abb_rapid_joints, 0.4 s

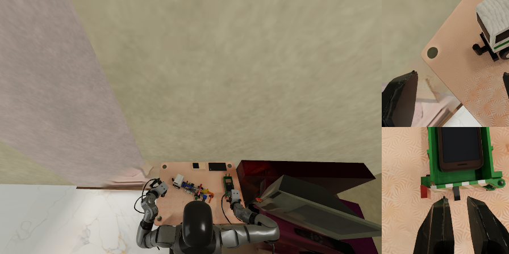R joints -29 -92 70 -30 98 -4 -31, 231 -244 58, 60 0 -80, 0 -100 0, 15. L joints -3 44 24 -49 15 56 -63, 275 216 176, 77 -27 -57, -58 -66 -47, 71. Camera -55 50 1145, 64 0 -77, 2 -100 2
T_ROB_R: MoveAbsJ [-28.9,-92.0,70.0,-30.1,97.5,-4.4,-30.7], vmax, fine, tool0;
T_ROB_R: g_MoveTo 14.9;
T_ROB_L: MoveAbsJ [-2.7,44.0,23.8,-49.5,15.3,56.3,-63.1], vmax, fine, tool0;
T_ROB_L: g_MoveTo 70.5;

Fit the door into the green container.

T_ROB_R: MoveAbsJ [-28.5,-92.5,70.4,-30.5,96.3,-5.5,-29.9], vmax, fine, tool0;
T_ROB_L: g_MoveTo 71.4;
